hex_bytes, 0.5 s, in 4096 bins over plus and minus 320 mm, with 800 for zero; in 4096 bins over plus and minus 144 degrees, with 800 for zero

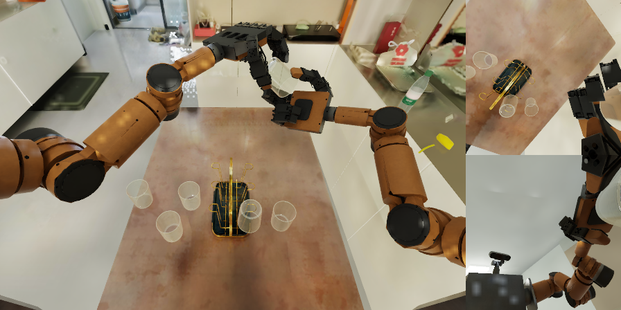R 150 347 612, -61 -78 -15, 79 -61 -3, 44, tips -88 -59 160, -119 -139 141, -79 -139 143, -37 -90 42, -19 -109 36. L 108 329 611, 44 89 -12, 18 5 98, 106, tips -94 61 159, -144 173 148, -120 195 146, -37 91 42, -19 109 35. Base. Head 0 49. Camera 799, 1 74 67, 100 -2 0

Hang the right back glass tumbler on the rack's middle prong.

8048018138018037FFBBA8008008008008008008008008008008008008008008007FF8087FD8027FE8006AD7FB8187F08567A481E860792823800800800800800800800800801800800
